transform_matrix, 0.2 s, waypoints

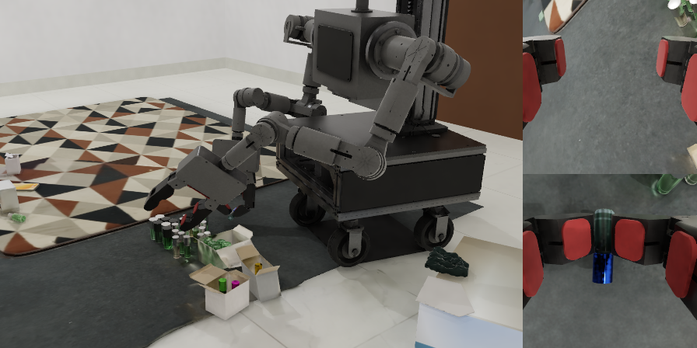R 368 -245 46, 20 29 -94, 82 -57 0, 2. L 657 53 227, 47 -57 -67, -77 10 -63, 106. Camera 941 1679 947, -32 -88 -34, -94 34 0
right matrix: 0.539 0.818 0.199 0.368 0.767 -0.575 0.287 -0.245 0.349 -0.002 -0.937 0.046; gripper: 0.002
left matrix: -0.430 -0.768 0.475 0.657 -0.813 0.100 -0.574 0.053 0.393 -0.632 -0.668 0.227; gripper: 0.106

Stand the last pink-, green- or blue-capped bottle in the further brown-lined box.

right matrix: 0.536 0.819 0.203 0.368 0.766 -0.574 0.290 -0.245 0.354 0.000 -0.935 0.082; gripper: 0.000
left matrix: -0.431 -0.767 0.476 0.657 -0.813 0.101 -0.574 0.056 0.391 -0.634 -0.667 0.225
